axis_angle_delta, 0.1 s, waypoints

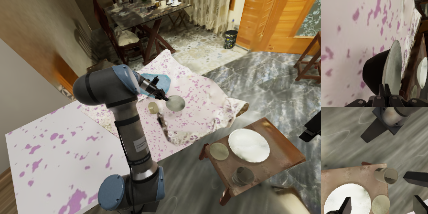R 384 -262 352, -37 16 -91, -61 70 37, 87. L 625 364 87, -3 -80 -59, -2 -59 80, 4. Camera 70 2 785, 51 41 -75, 41 -89 -20

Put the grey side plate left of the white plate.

right position: 0.0 0.0 0.0; rotation: 0.11 0.89 0.43 0.4; gripper: 8.8
left position: 0.1 -0.2 2.3; rotation: 0.74 0.65 0.17 0.6; gripper: 0.0
